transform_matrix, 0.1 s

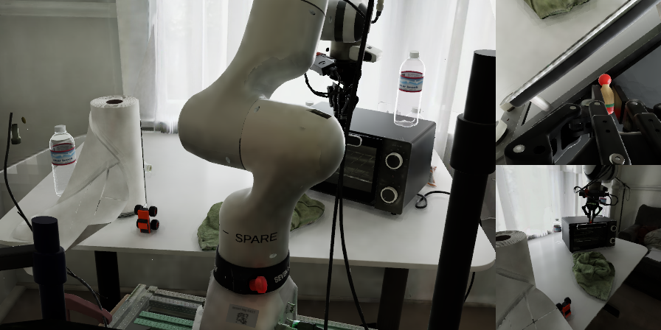R 670 -48 218, -1 1 -100, 83 56 0, 15. Camera -761 -198 679, 89 25 -38, 27 -96 0
matrix: -0.558 0.830 -0.010 0.670 0.829 0.558 0.012 -0.048 0.016 -0.001 -1.000 0.218; gripper: 0.015

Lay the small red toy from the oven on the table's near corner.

matrix: -0.561 0.828 -0.002 0.666 0.828 0.561 0.007 -0.051 0.007 0.002 -1.000 0.220; gripper: 0.000
